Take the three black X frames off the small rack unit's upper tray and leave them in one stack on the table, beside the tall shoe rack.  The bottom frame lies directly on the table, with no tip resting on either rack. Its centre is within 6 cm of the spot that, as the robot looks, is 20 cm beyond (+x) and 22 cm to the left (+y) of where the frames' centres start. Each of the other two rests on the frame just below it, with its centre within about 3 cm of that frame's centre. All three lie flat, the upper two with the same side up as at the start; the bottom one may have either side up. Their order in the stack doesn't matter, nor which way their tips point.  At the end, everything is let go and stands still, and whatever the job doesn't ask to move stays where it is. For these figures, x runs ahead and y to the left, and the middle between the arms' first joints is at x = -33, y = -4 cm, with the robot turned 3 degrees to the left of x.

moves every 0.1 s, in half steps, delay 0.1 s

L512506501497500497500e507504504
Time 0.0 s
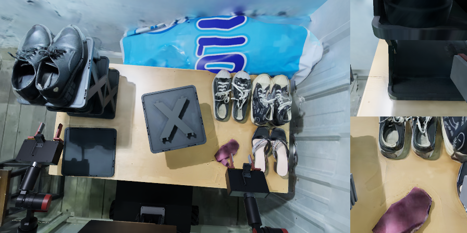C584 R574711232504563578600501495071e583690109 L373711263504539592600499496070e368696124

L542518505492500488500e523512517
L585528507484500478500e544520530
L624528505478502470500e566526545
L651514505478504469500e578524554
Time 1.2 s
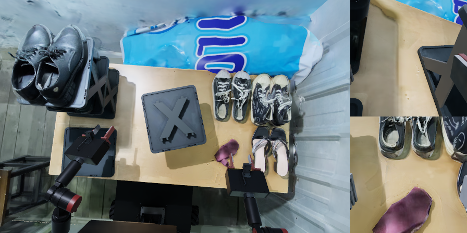C584 R574711232504563578600501495071e582690109 L432709260533558575591459492070e397703145

L499500504
L497500503
L497498503
L499498504
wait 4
L513496505500502498500e502502509
L551488511499508494500e507506534
L597474516496518491500e509508568
L634462516496528491500e513508599
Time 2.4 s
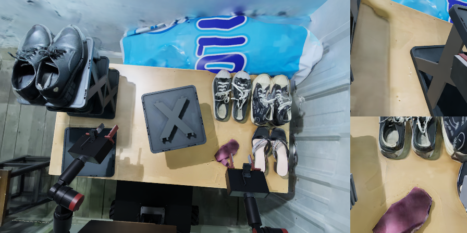C584 R574711232504563578600501495071e582690109 L439708262538558572589456488070e398703151

L654452510495532493500e514500620
L656450500494536499500e517488635
L643454491494536507500e519474642
L620462486496532516500e520460640
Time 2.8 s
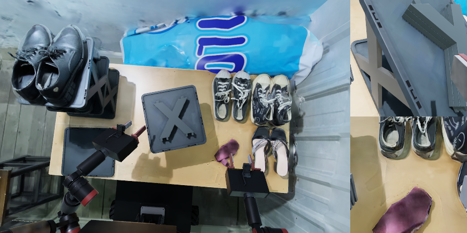C584 R574711232504563578600501495071e582690109 L471699262555560558583452470070e401702175

L591474486497526524500e518450631
L561482491500520529500e517442617
L535486498502512527500e514444593
L518492502501506521500e509454568
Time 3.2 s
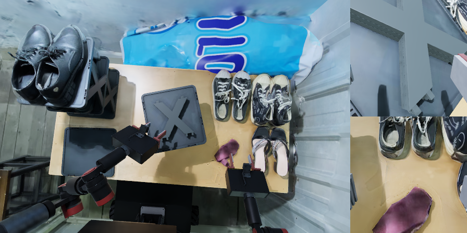C584 R574711232504563578600501495071e582690109 L488695259553571546583466457070e405693200

L507494504501504513500e505470540
L501496504e503488515
hold
hold
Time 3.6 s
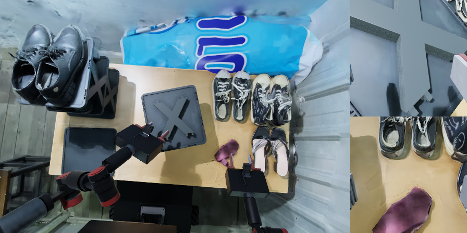C584 R574711232504563578600501495071e582690109 L490694259549574546585472454070e406687208

hold
hold
L510506500499498506482
L520512502499498512482
L524512503499498514490e550482487
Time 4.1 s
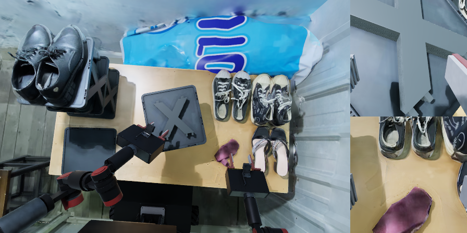C584 R574711232504563578600501495071e582690109 L491695259546576545586475455058e408686208

L523512505499498514500e553482481
L516508502498498508500
L512510501500498510500
L514518503498498516500
